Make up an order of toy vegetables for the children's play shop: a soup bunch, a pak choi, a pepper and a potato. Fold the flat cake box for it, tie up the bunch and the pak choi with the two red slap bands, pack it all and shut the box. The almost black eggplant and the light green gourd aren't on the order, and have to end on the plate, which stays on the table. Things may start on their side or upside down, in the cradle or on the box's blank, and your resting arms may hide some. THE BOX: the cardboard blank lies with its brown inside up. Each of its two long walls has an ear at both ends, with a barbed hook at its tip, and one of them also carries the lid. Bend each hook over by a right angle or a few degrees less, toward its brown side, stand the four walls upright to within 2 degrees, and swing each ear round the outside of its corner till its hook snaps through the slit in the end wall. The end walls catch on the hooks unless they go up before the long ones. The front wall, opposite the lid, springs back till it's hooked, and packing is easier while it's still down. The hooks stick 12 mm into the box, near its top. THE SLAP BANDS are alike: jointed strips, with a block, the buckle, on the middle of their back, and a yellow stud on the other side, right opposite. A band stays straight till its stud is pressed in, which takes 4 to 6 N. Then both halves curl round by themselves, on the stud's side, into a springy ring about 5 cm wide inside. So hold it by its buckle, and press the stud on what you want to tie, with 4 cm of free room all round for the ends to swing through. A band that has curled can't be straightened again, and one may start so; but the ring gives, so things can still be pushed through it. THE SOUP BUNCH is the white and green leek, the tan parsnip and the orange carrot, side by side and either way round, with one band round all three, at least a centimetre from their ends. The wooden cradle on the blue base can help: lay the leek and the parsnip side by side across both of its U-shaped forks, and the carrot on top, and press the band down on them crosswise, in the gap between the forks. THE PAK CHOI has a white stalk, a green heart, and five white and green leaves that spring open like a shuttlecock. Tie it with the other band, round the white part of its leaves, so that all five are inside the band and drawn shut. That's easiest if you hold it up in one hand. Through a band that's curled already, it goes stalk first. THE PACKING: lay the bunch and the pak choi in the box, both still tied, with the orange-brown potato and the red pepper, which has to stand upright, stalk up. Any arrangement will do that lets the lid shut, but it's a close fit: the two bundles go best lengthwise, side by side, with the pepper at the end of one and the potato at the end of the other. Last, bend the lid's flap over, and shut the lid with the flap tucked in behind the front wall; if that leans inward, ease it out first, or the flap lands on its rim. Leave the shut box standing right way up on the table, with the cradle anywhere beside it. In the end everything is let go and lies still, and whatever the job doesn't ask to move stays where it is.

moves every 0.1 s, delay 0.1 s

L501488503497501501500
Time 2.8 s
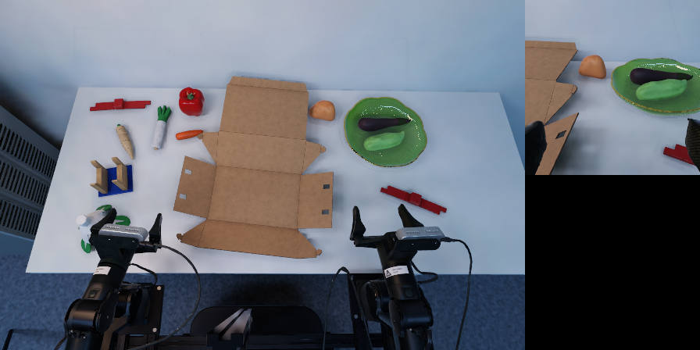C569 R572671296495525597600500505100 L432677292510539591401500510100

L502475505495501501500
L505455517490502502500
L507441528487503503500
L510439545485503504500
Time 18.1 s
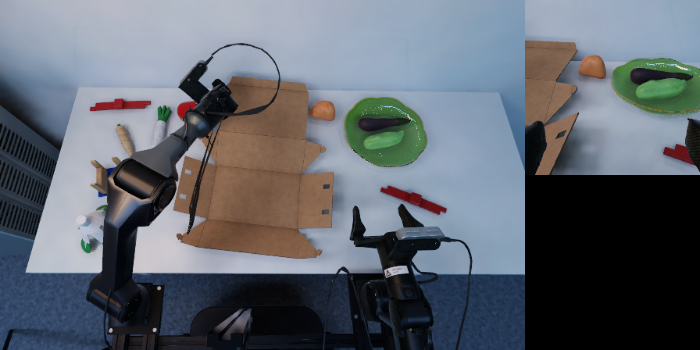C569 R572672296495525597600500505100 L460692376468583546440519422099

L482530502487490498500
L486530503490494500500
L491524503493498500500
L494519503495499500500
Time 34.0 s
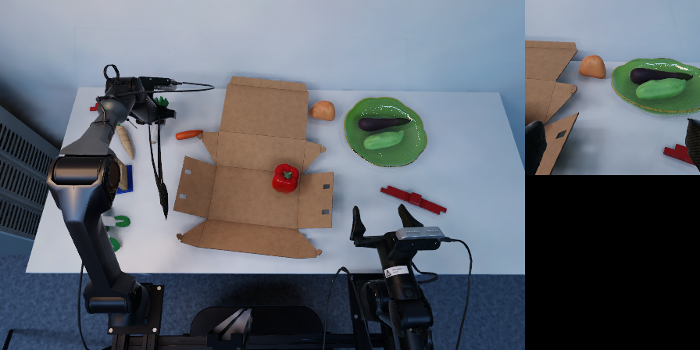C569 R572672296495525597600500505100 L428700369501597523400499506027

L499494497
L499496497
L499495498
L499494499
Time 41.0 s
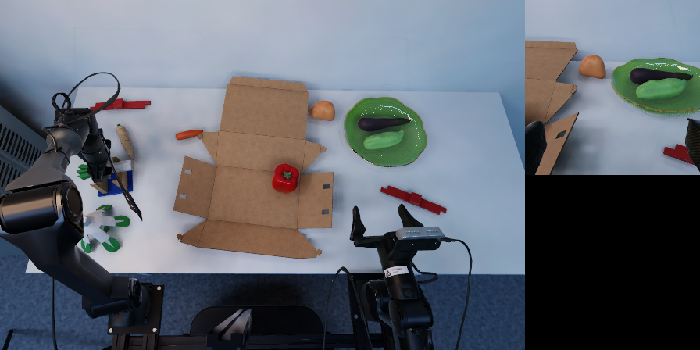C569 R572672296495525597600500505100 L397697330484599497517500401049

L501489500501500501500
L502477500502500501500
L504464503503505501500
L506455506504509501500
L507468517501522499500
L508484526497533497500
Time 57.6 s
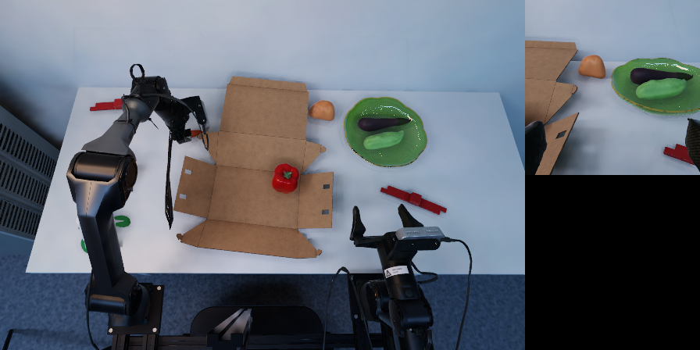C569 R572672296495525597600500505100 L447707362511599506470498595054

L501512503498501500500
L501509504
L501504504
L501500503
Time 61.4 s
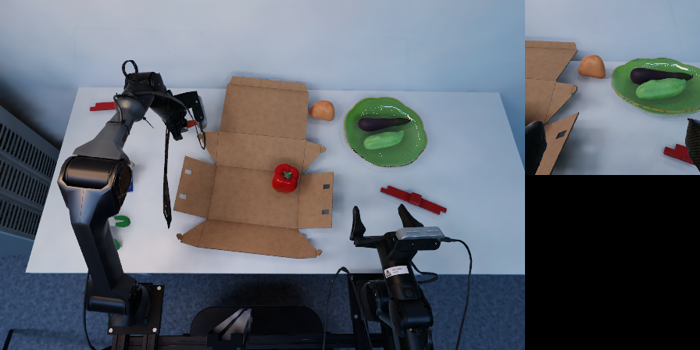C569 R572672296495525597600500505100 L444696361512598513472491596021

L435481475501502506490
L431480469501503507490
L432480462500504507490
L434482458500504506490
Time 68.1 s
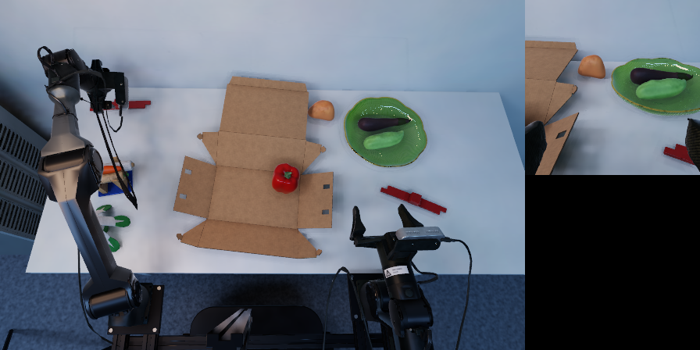C569 R572672296495525597600500505100 L392693385497595532494467594064

L499504499
L499504500
L499504500
L499504500
L499504499
L499504499
L499504499
L500504500
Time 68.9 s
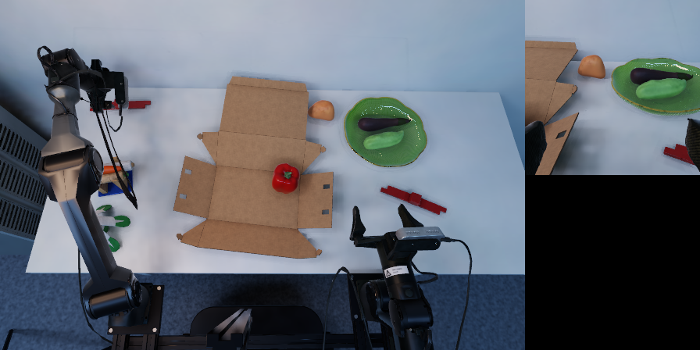C569 R572672296495525597600500505100 L392693385496595532494468594064

L500504500
L499504499
L499503499
L499502500
L499503499
L500503499
L500503499
L499503499
L499503500
L499502500
L499502500
L499502500
L499503499
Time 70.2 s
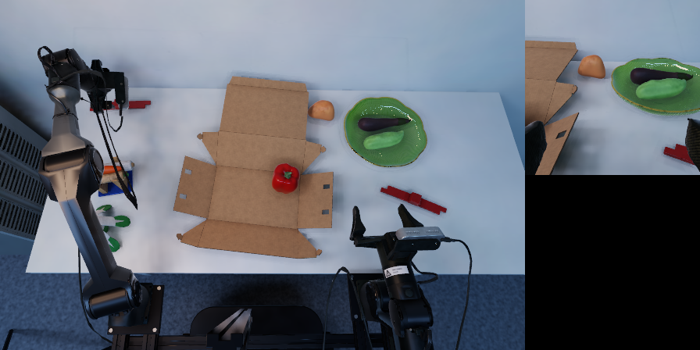C569 R572672296495525597600500505100 L392693385496595532494468594064

L500503499
L499503499
L499503500
L499503500
L499514503499499500492
L499525507499500500492
L499532510499500500489
L499533511499500500493
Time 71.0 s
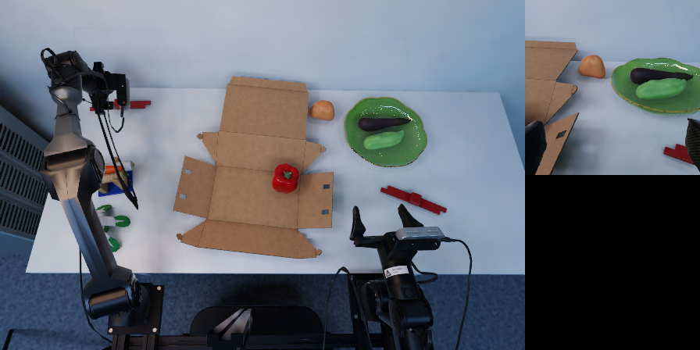C569 R572672296495525597600500505100 L392699386497595530493470595054

L499526511
L499520510
L499514507
L499512506
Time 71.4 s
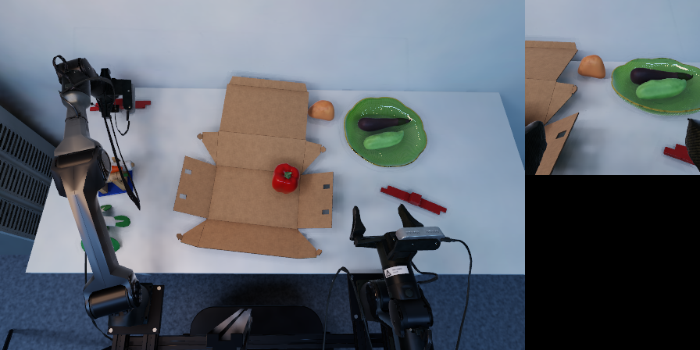C569 R572672296495525597600500505100 L392707388497596529494471595051

L499507505
L499504504
L499502503
L499501503
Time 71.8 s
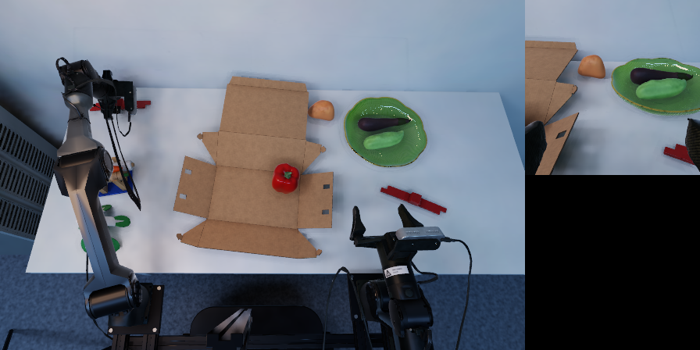C569 R572672296495525597600500505100 L392708389497596529494471595051

L499501503500500500460
L499501503500500500460
L500502501500500500463
L500502499499499500469
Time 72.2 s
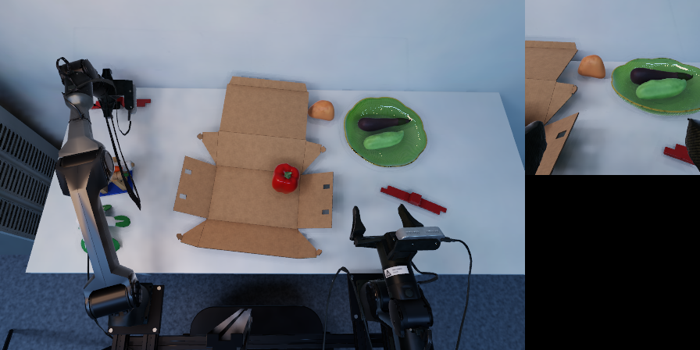C569 R572672296495525597600500505100 L391708390497595530494470595032

L500502498499499500469
L500502498499499500469
L500497496500500500490
L500492493501500501490
L500482490503500501490
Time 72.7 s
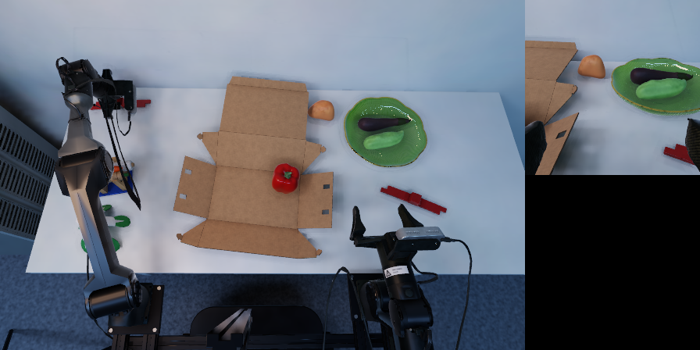C569 R572672296495525597600500505100 L392708388497596529493471595032

L499473489506500502490
L498468491507500502490
L497468493508500502490
L498478497506500501490
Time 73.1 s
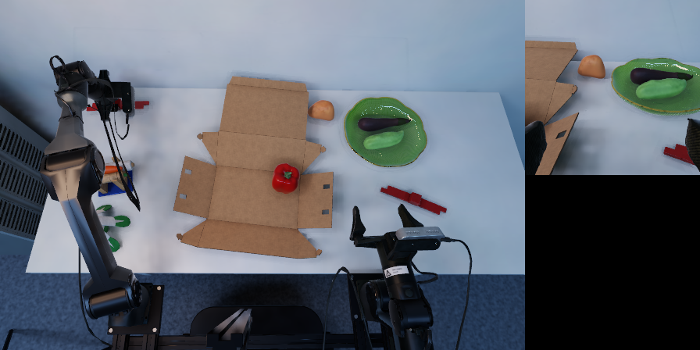C569 R572672296495525597600500505100 L393700384496594533495467594032

L498488500504500500490
L497494502
L497496501
L497496501
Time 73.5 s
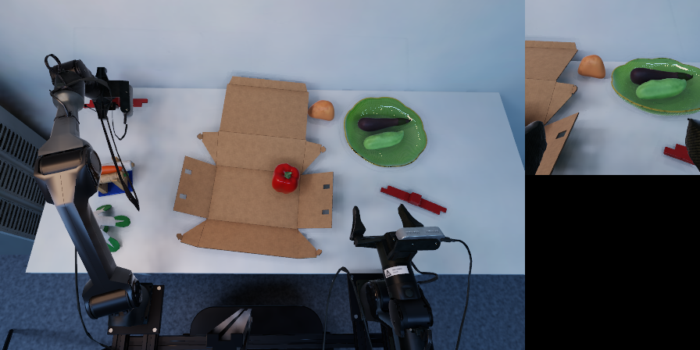C569 R572672296495525597600500505100 L393698383496594534496465594032

L497497501
L497496502
L496496502
L496495502
L497495502
L497495502
L497495502
L497496502
L497495502
L497495502
L497495502
L497495502
L497495502
L497496502
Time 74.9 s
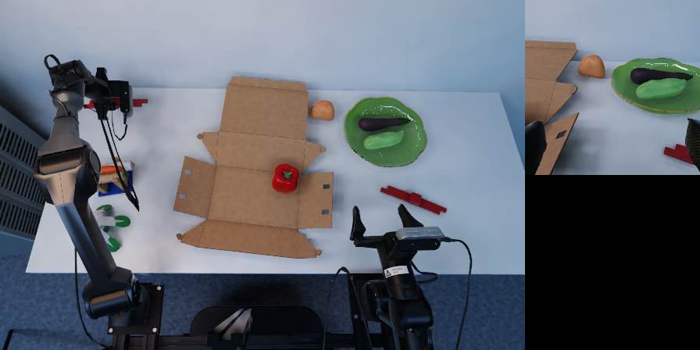C569 R572672296495525597600500505100 L393698383496594535495465594032

L498498501
hold
hold
hold
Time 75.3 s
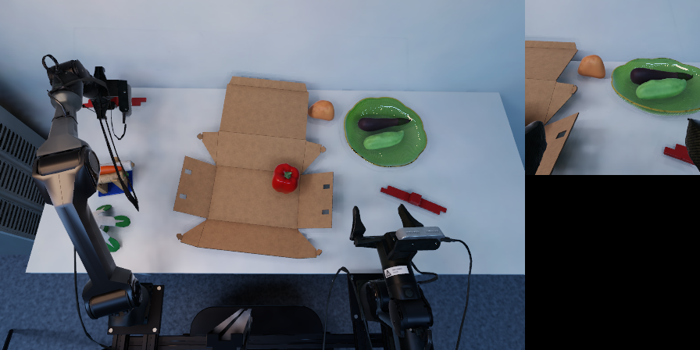C569 R572672296495525597600500505100 L392698384496593536495464593032

L504495492499492498490
L507491484497485496490
L511485471495473494490
L513482462493465493490
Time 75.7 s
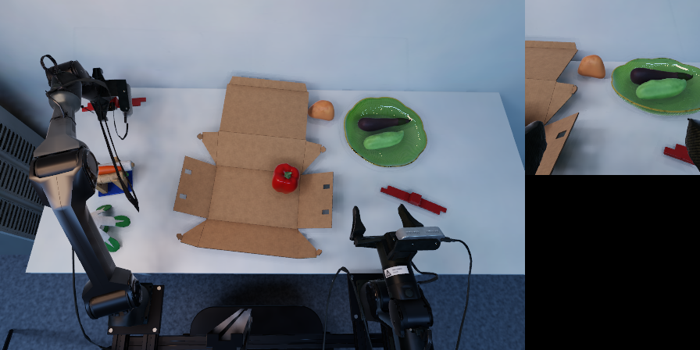C569 R572672296495525597600500505100 L393695379495594534480466592032

L515481454493460494490
L515481450493457495490
L511482448494456497490
L508483447495456499490
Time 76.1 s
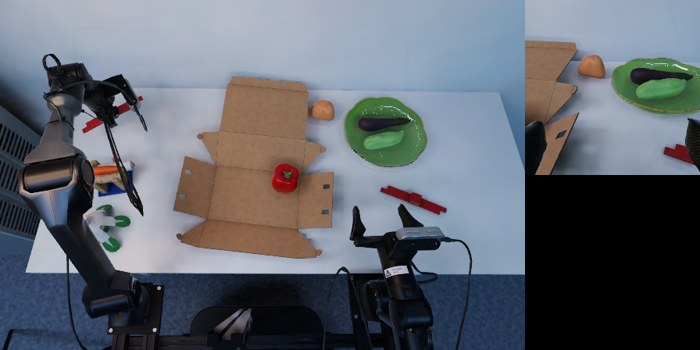C569 R572672296495525597600500505100 L398687364488597523439474575032

L504485446497455501490
L502486445498455503490
L500490444498455505490
L499493444498456506490
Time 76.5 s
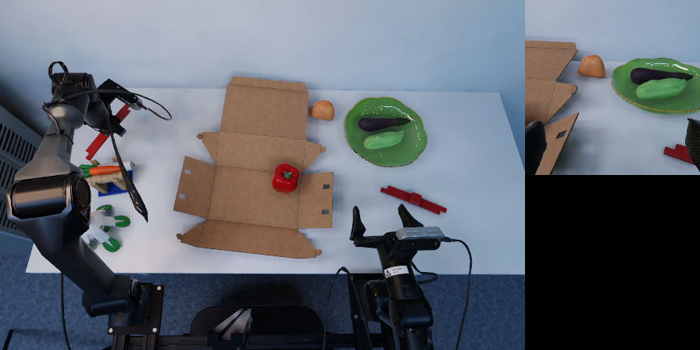C569 R572672296495525597600500505100 L400682347477597512411474537032

L497500445499457508490
L495505446499458509490
L494507456499466509490
L495506466499474508490
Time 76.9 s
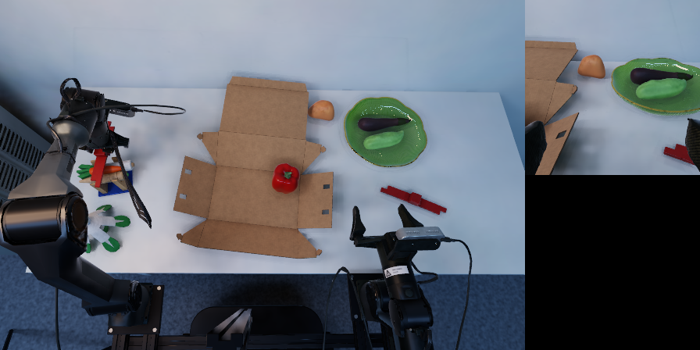C569 R572672296495525597600500505100 L400682331468595499406468495032

L496503480499485506490
L497500490499493504490
L498499495499497503490
L498499497
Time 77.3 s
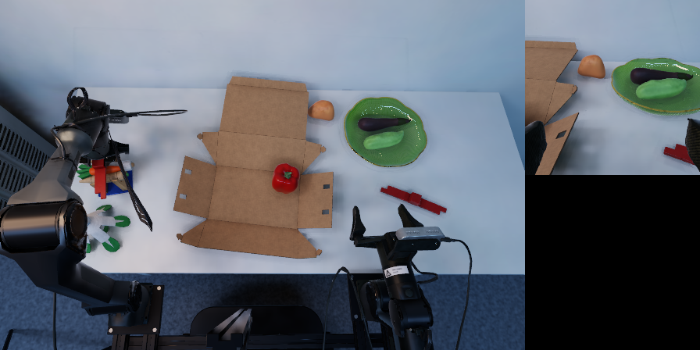C569 R572672296495525597600500505100 L400683327465594495408465483032

L498500497
L498500497498500502490
L498500497498500502490
L498500497498500502490
L498500497498500502490
L498500497498500502490
L498500497498500502490
L499500497
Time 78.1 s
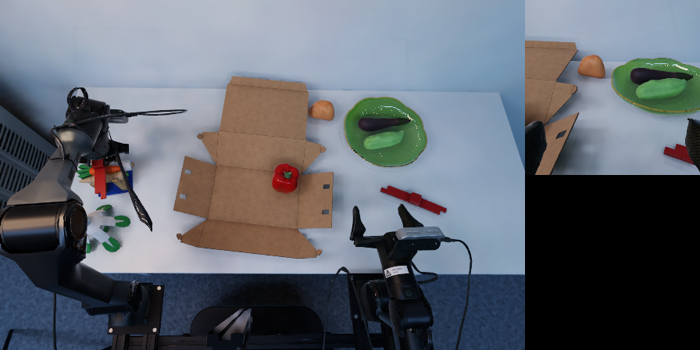C569 R572672296495525597600500505100 L400683326464593495408464482032

L499500498
hold
hold
hold
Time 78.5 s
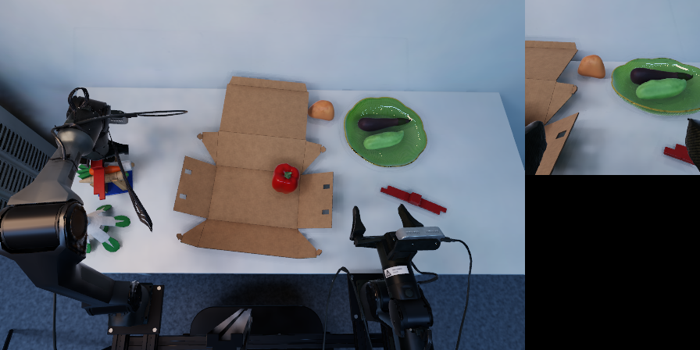C569 R572672296495525597600500505100 L399683326464593494409463483032

L499506500
L497511500
L500514500499500499490
L502515501499500498490
L504515501499499497490
L505515500499498496490
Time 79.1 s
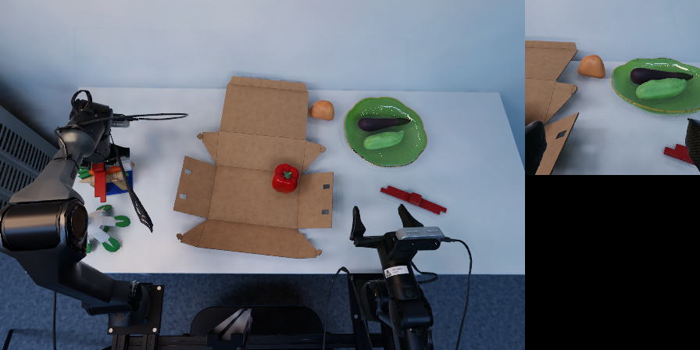C569 R572672296495525597600500505100 L399686325464593492409463484032

L506516500499498496490
L508518499499498495490
L509520498499498495490
L509521498498497494490
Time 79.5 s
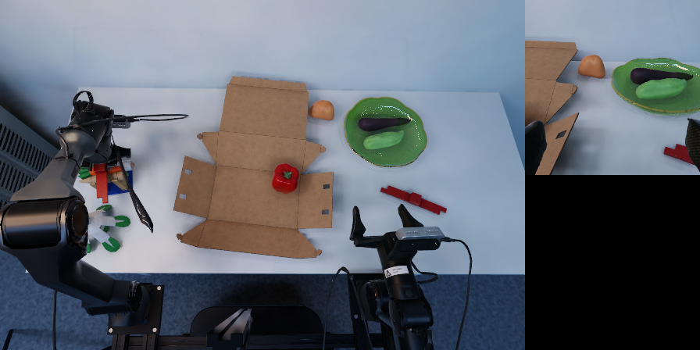C569 R572672296495525597600500505100 L400687325464593492408464483032

L509519498498498495490
L508518498498498495490
L508518498498498495490
L508518498498498495490
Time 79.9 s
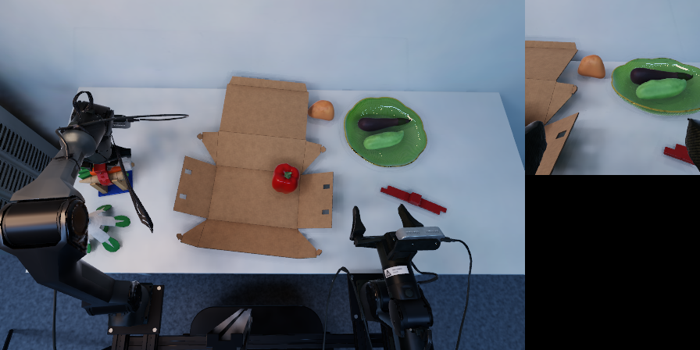C569 R572672296495525597600500505100 L400687325464593492408464483032

L507515498498498496490
L505512499499499497490
L502507500499499498490
L499502501500500500490
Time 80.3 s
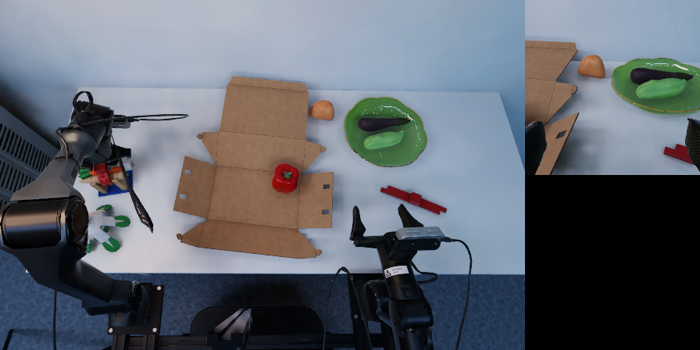C569 R572672296495525597600500505100 L400687325464593492408464483032

L497499502500501501490
L496495503501501502490
L496496503
L497497503
L498497503
L498497503
L498497503
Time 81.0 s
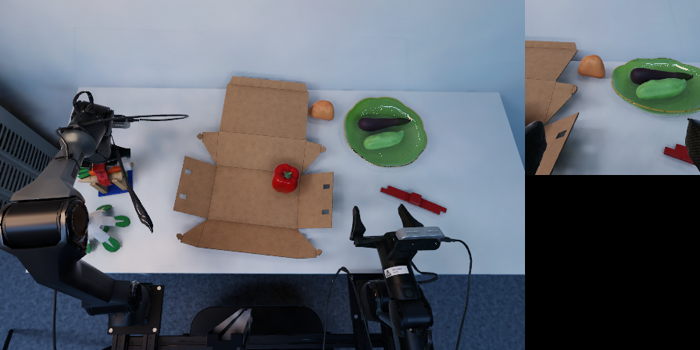C569 R572672296495525597600500505100 L399686325463593493409463483032

L498497503
L499497503
L499497503
L499498503
L499498503
L499498503
L499498503
L499498503
L499498502
L499498502
L499498502
L499498502
L499498502
L499499502
L499498502
L499498502
L500499502
L500499501
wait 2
L499491501502501501490
L499482501505502501490
L499475501506503502490
L500473501506503503490
L500473501506504503490
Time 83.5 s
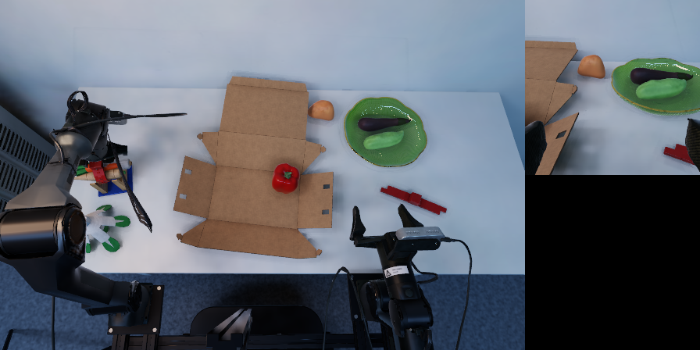C569 R572672296495525597600500505100 L398680326462592499409462482032

L500472501506504503490
L507476503507504502490
L513479506507504502490
L531489514508503502490
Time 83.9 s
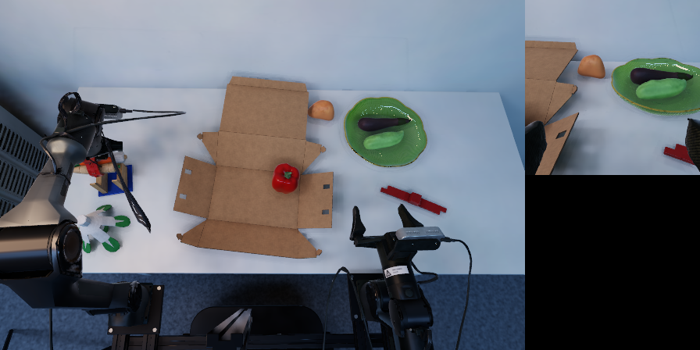C569 R572672296495525597600500505100 L400672327459591508410461483032

L546497521508503502490
L563502524510503501490
L573505524512503500490
L579507519512503499490
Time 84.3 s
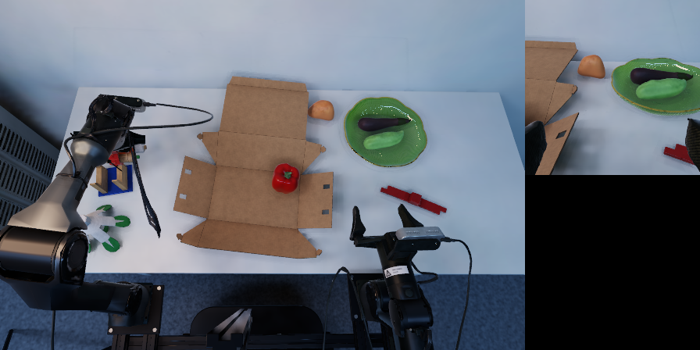C569 R572672296495525597600500505100 L418672333458589519410461484032

L582507515513504498490
L584506509514504496490
L584506504514504495490
L584505497513505494490
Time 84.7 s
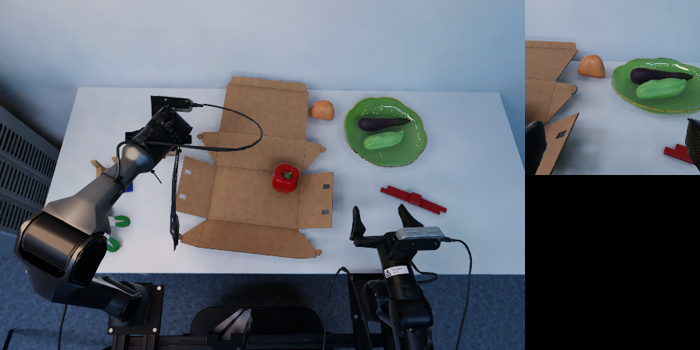C569 R572672296495525597600500505100 L445674336461586533408465483032

L584505491513505493490
L583505484513506491490
L582505479512506490490
L577506474511506490490
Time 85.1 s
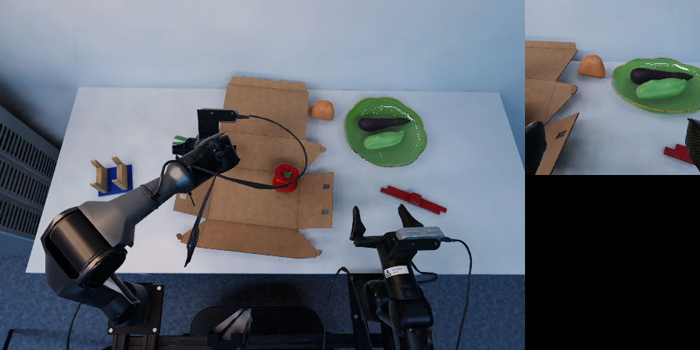C569 R572672296495525597600500505100 L472675332471583548404475486032

L572508471509505491490
L554519476505504496490
L538530482501503500490
L519536491498501505490
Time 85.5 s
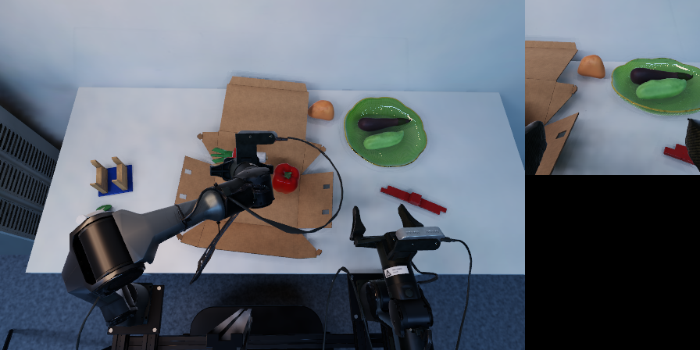C569 R572672296495525597600500505100 L492680323479581555402481490032

L508536496497500507490
L503529500497500507490
L502523500498500506490
L502519500498500505490
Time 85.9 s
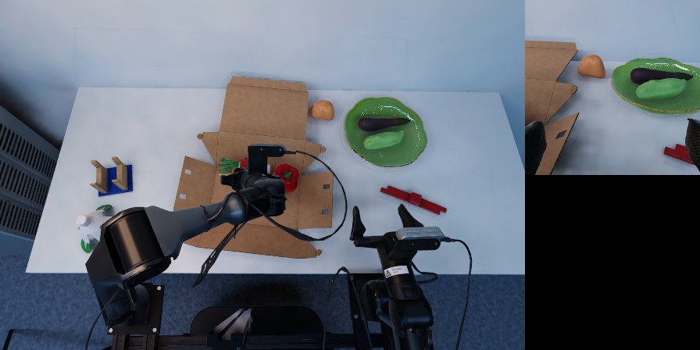C569 R572672296495525597600500505100 L493690322473581551404474491032

L501518500498500504490
L501516500499500504490
L500514500499500504490
L501509500
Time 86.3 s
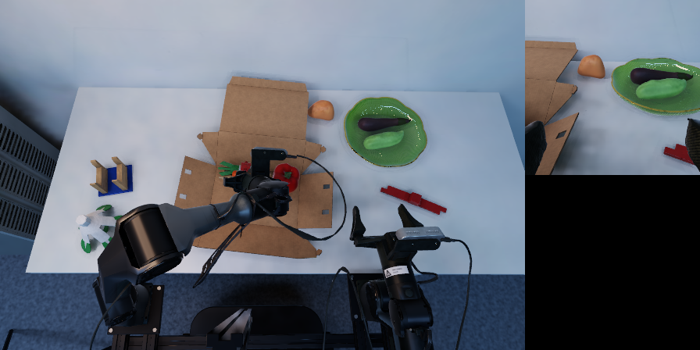C569 R572672296495525597600500505100 L493695322470581550405470491032

L500506500
L500505499499500501524
L500505499499500501524
L500505499499500501520
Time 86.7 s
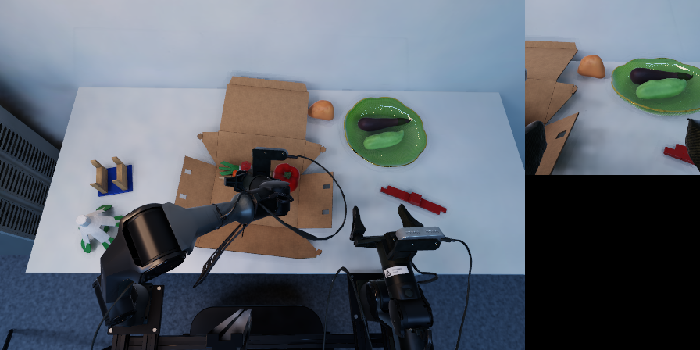C569 R572672296495525597600500505100 L493695323469581550405470491051

L500506498
L499506498
L499506498
L499506498
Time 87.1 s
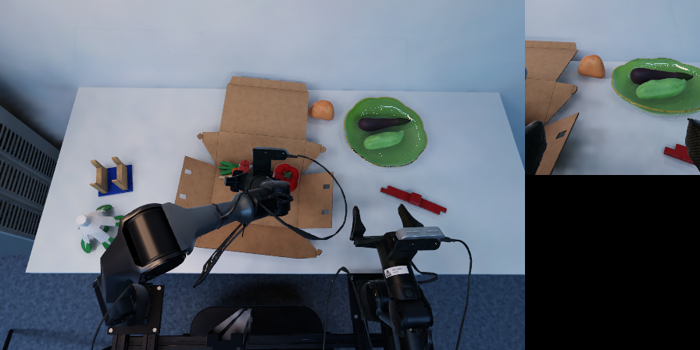C569 R572672296495525597600500505100 L494695323469581550405470491054

L499506498
L499506498
L499505498
L499504499
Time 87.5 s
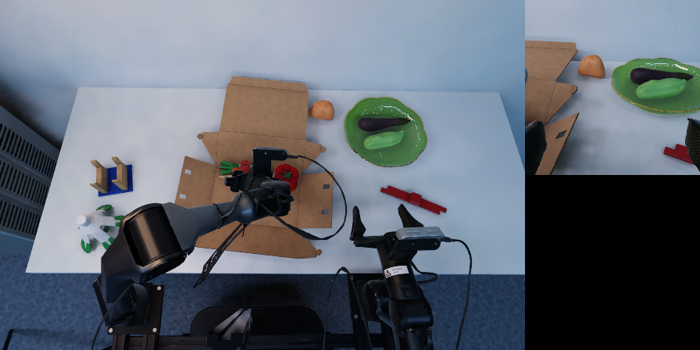C569 R572672296495525597600500505100 L493696323469581550405469491054

L500503499
L500502499
hold
R504499501495504506500 L503489494502502499500
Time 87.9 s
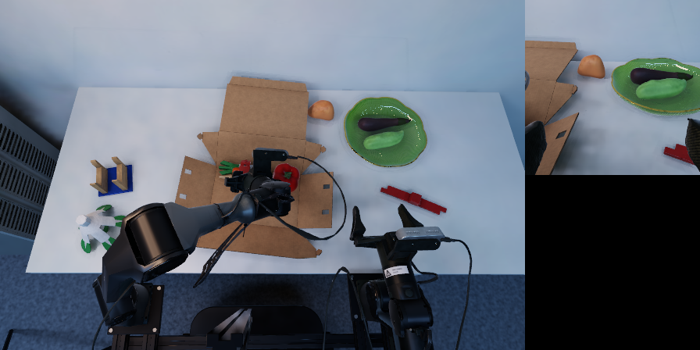C569 R572672296495525597600500505100 L493696323469581550405469491054

R507498503490508511500 L506477490503503497500
R513497506484515520493 L501464488505502495500
R518497509480520526493 L494455490506500494500
R521498512478525529491 L466461503503489494500
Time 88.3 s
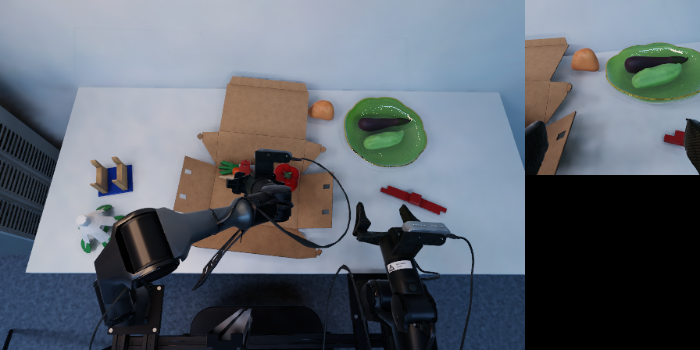C569 R575671298502538592598516492094 L495688320475580554404474493054

R521500513478527529494 L443470515500481494500
R523503515479529529492 L423478520497473492500
R525505516480531527495 L412483518496469491500
R529508516481534525493 L410484509496468490500
